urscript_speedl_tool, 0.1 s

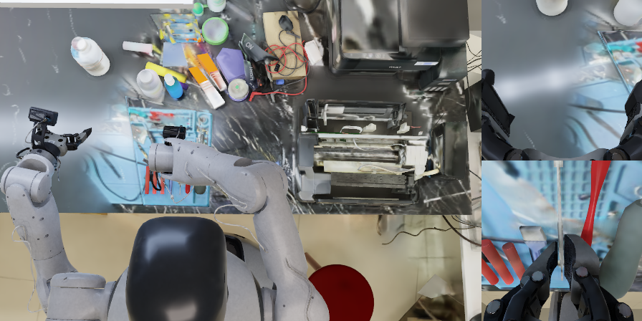R -188 1466 160, -1 100 -1, 100 0 -4, 6. L -495 1311 276, 17 62 76, 98 -1 -20, 121. Camera 1484, 0 99 13, 100 0 0

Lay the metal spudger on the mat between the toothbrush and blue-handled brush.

speedl(in_tool([-0.002, 0.003, -0.003, 0.01, -0.02, -0.01]), a=5) # right
rq_move(215) # right
speedl(in_tool([0.000, 0.000, 0.000, 0.00, 0.00, 0.00]), a=5) # left
rq_move(0) # left
